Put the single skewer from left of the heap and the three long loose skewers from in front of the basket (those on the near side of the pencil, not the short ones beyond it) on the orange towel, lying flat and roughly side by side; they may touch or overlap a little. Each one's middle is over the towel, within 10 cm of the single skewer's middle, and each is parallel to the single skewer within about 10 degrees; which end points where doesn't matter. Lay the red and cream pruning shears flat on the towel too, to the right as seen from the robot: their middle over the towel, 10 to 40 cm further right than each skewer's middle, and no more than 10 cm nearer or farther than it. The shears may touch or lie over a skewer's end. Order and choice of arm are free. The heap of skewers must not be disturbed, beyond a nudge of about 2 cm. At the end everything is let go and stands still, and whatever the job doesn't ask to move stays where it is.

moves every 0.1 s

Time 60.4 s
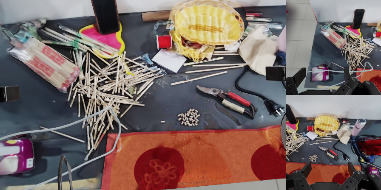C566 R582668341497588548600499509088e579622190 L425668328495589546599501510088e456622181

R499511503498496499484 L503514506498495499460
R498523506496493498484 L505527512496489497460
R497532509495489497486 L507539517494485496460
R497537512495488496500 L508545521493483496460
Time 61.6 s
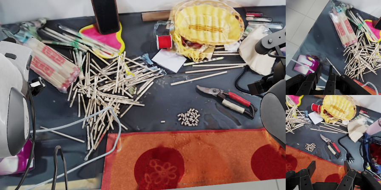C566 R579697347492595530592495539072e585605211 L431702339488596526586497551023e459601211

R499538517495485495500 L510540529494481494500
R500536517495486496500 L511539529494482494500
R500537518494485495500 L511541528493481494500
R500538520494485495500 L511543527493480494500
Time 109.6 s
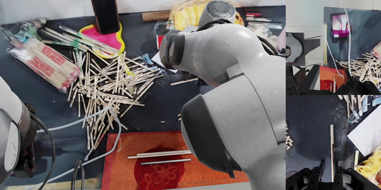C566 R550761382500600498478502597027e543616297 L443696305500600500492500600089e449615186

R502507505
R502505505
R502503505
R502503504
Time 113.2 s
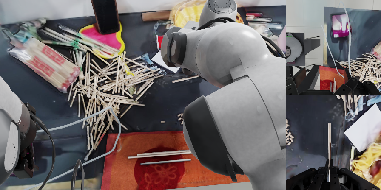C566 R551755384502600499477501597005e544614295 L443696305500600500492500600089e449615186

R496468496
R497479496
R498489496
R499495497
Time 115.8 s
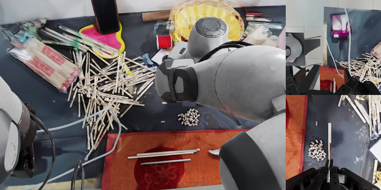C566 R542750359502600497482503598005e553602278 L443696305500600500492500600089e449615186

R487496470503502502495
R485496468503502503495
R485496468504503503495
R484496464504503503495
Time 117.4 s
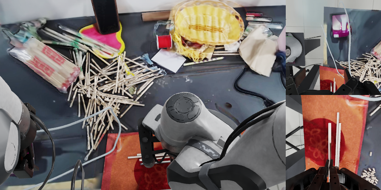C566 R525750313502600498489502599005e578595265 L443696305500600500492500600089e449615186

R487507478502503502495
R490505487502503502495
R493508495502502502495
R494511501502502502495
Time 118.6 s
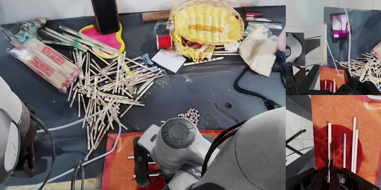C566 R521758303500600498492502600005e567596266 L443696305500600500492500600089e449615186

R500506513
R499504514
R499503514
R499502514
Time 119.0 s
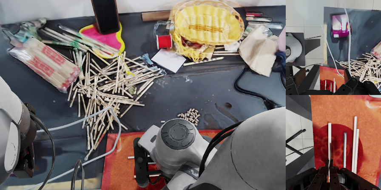C566 R521759303500600498492502600005e566596266 L443696305500600500492500600089e449615186

R499502513
R498502513
R498502513
R498502513
R498502513
R498502513
R499503512
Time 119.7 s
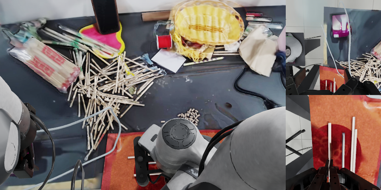C566 R521759304499600499492501600005e565596266 L443696305500600500492500600089e449615186

R499502510
R499502507
R499501505
R499500503
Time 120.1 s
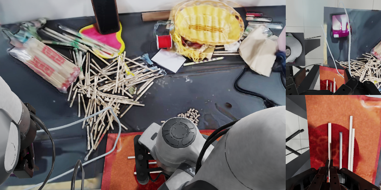C566 R521759306500600499492501600005e563596266 L443696305500600500492500600089e449615186

R498500503
R498500503
R498500503
R498500503
R499499503
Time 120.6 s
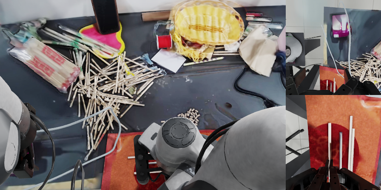C566 R521759306500600500492500600005e563596266 L443696305500600500492500600089e449615186

R499499503
R499500503
R499500502
R499500502
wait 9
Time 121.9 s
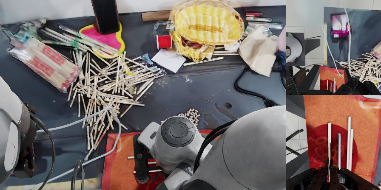C566 R521759307500600500492500600005e563596266 L443696305500600500492500600089e449615186

R500499500500500500514
R500498500500500500512
R500495500500500500511
R500492499
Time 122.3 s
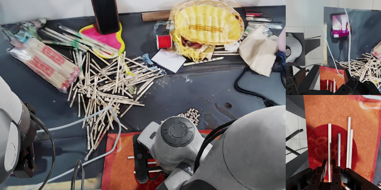C566 R521759307500600500491500600017e564596266 L443696305500600500492500600089e449615186

R501477499500500500540
R501462498499501500540
R505440499499502501540
R507422499499502502540
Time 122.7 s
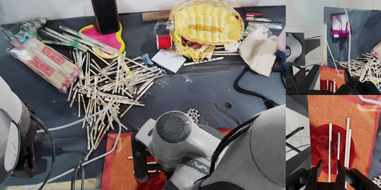C566 R521752307503600499490501599044e576596264 L443696305500600500492500600089e449615186

R521415501500502503540
R533415503501502504540
R551425505503502503530
R563436507503501503520
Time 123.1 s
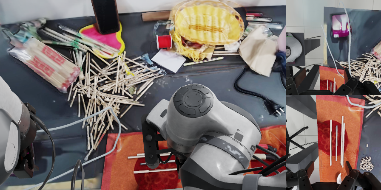C566 R529730310502600496491504600083e607601249 L443696305500600500492500600089e449615186

R563451505504501502511e585559425
R558463503504501502500e566557432
R552472501504500501500
R540481500504500501500
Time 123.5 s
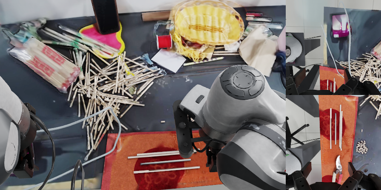C566 R545717312500600497492503600088e625613233 L443696305500600500492500600089e449615186

R540483502504500500500
R543482504503500499500
R549480506503501499500
R542482507503501499500
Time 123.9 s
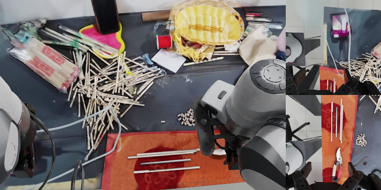C566 R554713312499600497491503600088e630621223 L443696305500600500492500600089e449615186

R544480509504501499500
R544479509504501498500
R545479509503501497500e509529475
R542480508503502497500e508526479
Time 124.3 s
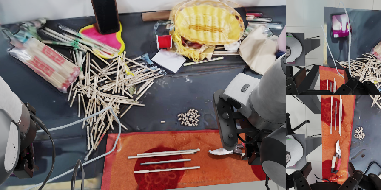C566 R564707314498600497490502599088e631627216 L443696305500600500492500600089e449615186

R534485507503502498500
R530487506503502498500
R528489505503502497500
R528490505502502497500
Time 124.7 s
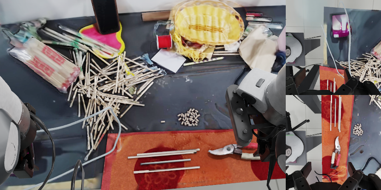C566 R569704315497600498490502599088e633631214 L443696305500600500492500600089e449615186

R527491505502502497500
R526492505502502497500
R525493504503502497500e505513492
R524493504503502496500e505514493
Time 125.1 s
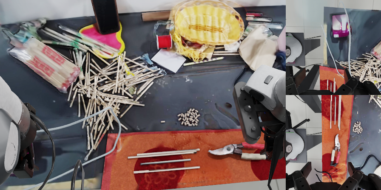C566 R572703315497600498490502599088e633632213 L443696305500600500492500600089e449615186

R523493504503502497500
R520493504502502497500
R518494503502502497500
R516496503502502497500
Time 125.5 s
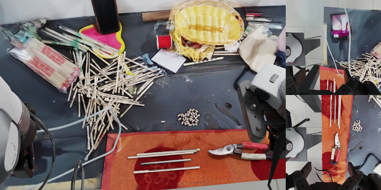C566 R574701315497600498490502599088e634633212 L443696305500600500492500600089e449615186

R515497503502502497500
R515497503502502497500
R515497503502502496500
R515497503502502496500
R515497503502502496500
R514497503503502496500
R514497503503502496500
R514497503503502496500
R514497503502502497500
R514497502502502497500
R512497502502503497500
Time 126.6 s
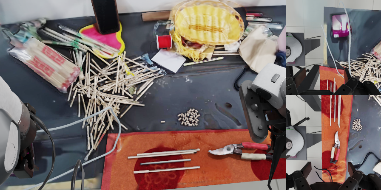C566 R575701316498600498490502599088e634634212 L443696305500600500492500600089e449615186

R510498501502503498500
R510498501502503498500
R510498501502503498500
R510498501501503498500
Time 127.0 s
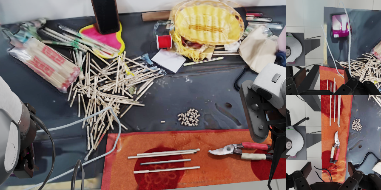C566 R575701316498600499490501599088e634634212 L443696305500600500492500600089e449615186

R510499501501503498500
R510499501501503498500
R510499501501503498500
R510499501501503498500
R510499501501503498500
R508499501501502498500
R505499501
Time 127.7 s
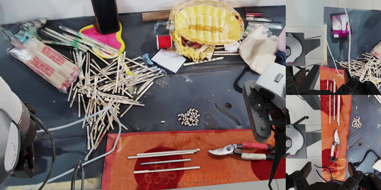C566 R578701316500600499491501600088e634634211 L443696305500600500492500600089e449615186

hold
hold
hold
hold
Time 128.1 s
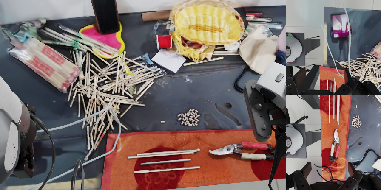C566 R578701316500600499491501600088e634635211 L443696305500600500492500600089e449615186

hold
hold
hold
hold
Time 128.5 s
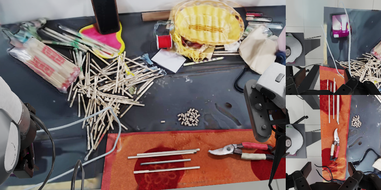C566 R578701316500600499492501600088e634635211 L443696305500600500492500600089e449615186

hold
hold
hold
hold
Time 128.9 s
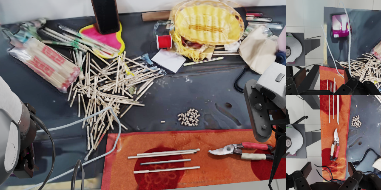C566 R578701316500600499492501600088e634635211 L443696305500600500492500600089e449615186

hold
hold
hold
hold
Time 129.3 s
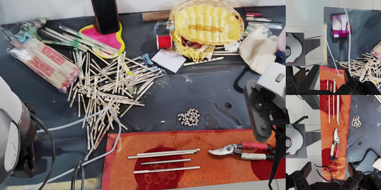C566 R578701316500600499492501600088e634635211 L443696305500600500492500600089e449615186

done
